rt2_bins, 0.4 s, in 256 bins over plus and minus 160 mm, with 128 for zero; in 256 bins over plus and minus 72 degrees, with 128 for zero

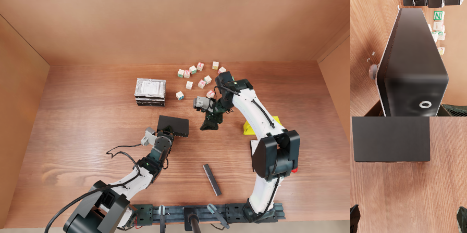R 376 -70 122, -11 50 -86, 97 -14 -21, 91. L 337 79 91, 83 -26 -49, 46 -17 87, 26. Camera 74 56 881, 38 0 -92, -1 -100 0

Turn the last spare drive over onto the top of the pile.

0 112 106 133 129 122 128 0 128 140 158 137 125 131 255
